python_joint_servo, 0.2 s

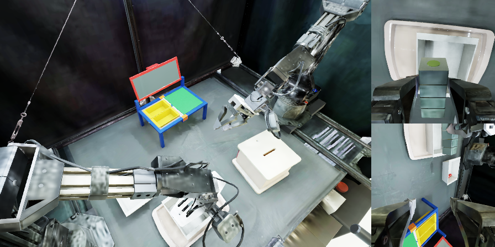R joints 5 -14 36 -28 25 -60, 7 -54 202, 14 70 -70, -1 71 71, 54. L joints -22 6 22 9 62 56, -101 133 109, 14 -5 -99, -10 99 -6, 37. Camera -246 265 681, 53 -38 -76, -59 -81 0
right.servo_j([0.089, -0.243, 0.634, -0.494, 0.435, -1.043])
right.gripper.move(0.054)
left.servo_j([-0.390, 0.105, 0.387, 0.163, 1.090, 0.986])
left.gripper.move(0.037)

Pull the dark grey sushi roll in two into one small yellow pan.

left.servo_j([-0.349, 0.044, 0.418, 0.272, 0.938, 0.974])
left.gripper.move(0.000)
